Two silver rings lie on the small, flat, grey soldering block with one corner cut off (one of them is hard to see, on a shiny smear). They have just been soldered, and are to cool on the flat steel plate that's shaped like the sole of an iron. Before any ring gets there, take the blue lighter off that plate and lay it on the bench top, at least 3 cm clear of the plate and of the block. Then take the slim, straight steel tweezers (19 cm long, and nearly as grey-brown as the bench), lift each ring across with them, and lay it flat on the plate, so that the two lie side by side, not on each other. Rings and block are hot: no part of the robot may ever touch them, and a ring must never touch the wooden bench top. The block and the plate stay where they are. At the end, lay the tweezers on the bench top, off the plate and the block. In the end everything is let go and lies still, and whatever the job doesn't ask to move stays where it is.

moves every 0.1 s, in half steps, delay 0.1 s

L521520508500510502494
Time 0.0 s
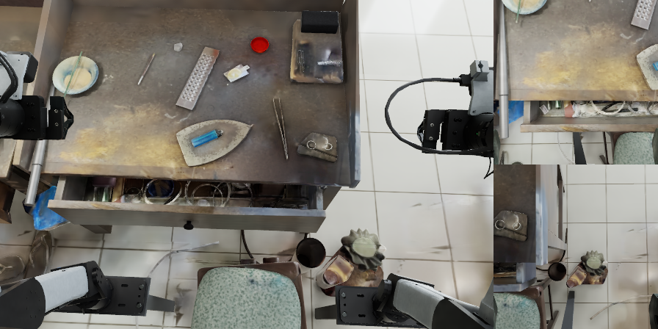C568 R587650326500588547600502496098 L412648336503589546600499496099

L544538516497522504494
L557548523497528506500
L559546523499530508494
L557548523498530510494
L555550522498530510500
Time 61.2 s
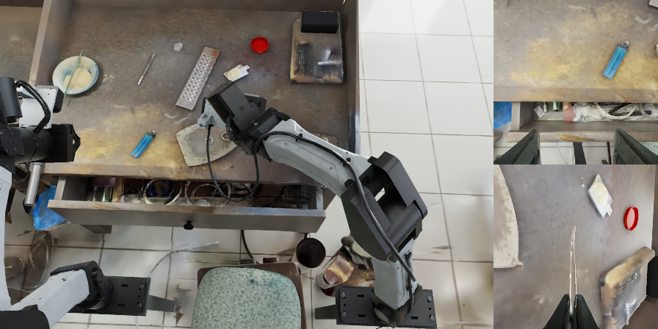C568 R502699368500572569521432571004 L412671335502589546600499497048

R531470508507536552500
R531470508509536552500
R531472508509536552500
R531474508507536552500
R533474508507536552500
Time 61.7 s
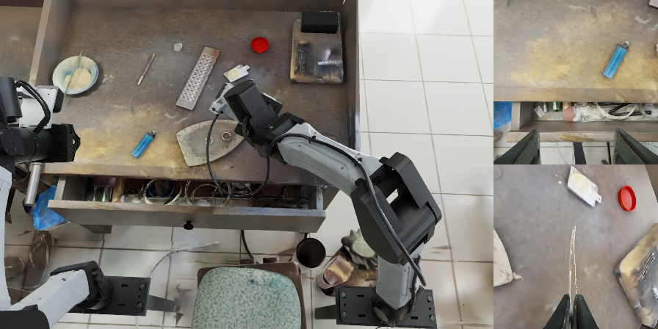C568 R506700370495569572553441561004 L412671335502589546600499497048

R533474508507536552500
R531476508507536552500
R531476508507536552500
R531480508507536552500
R533482508507536552500
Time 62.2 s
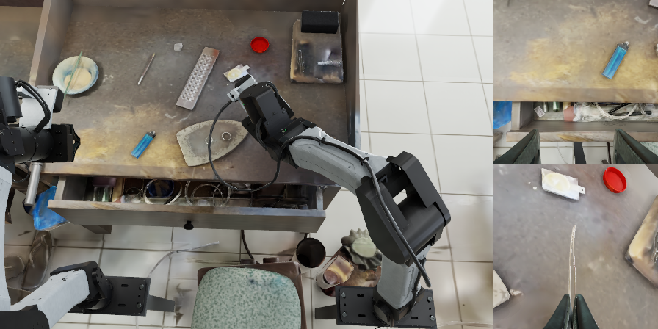C568 R511702372492566575579459545004 L412671335502589546600499497048

R533484508507536552500
R533488508507536552500
R533496508509536552500
R531504508509536550500
R528532505505530542500
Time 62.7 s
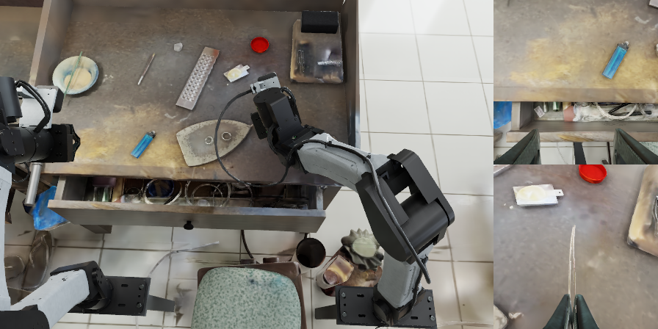C568 R515704375489560580595483525004 L412671335502589546600499497048

R524556504502522531500
R522570500498516520500
R521578494494512511500
R515562495497508508500
R513546498499506504500
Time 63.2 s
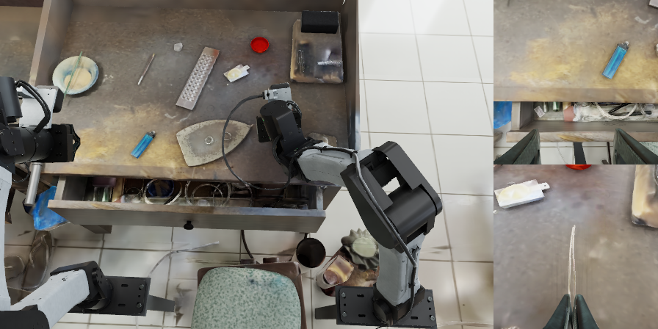C568 R517714376489556582599499514004 L412671335502589546600499497048

R513540496
R513534496
R515528497
R513520496
R515518495
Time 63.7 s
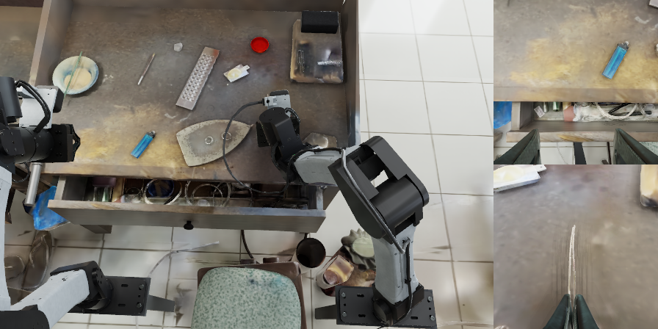C568 R517721376489556582599500514004 L412671335502589546600499497048

R515518495
R516522493496504499500
R516524493494504499500
R516518493
R515514495
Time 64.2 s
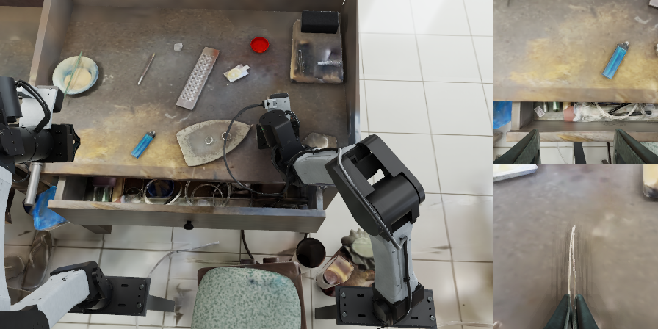C568 R517723376489556582599499514004 L412671335502589546600499497048

R515510495
R515510495
R513510494
R513510494
R513508496
R509504498
R506502499
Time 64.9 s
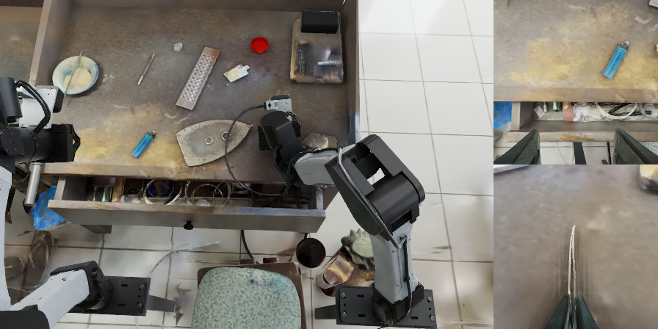C568 R518724375490557581599500513004 L412671335502589546600499497048

R504502499
R504502499
R504502499
R504502499
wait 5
R502502498500500500533
R502502498500500500532
R494500497500498500516
R485500493
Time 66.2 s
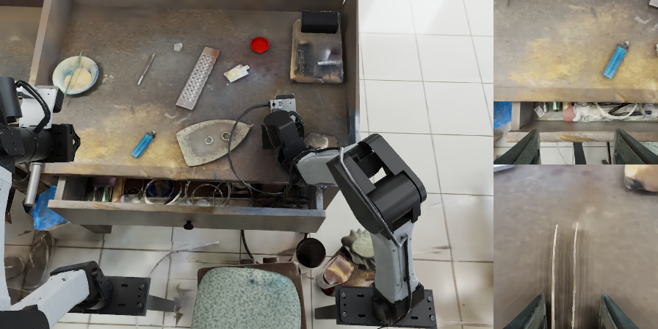C568 R521724376492557582600499510036 L412671335502589546600499497048

R485500493
R489502496
R490464500508496503500
R487426504515496509500
R486390510522496514500
R482354521529498518500
R479334527533500518500
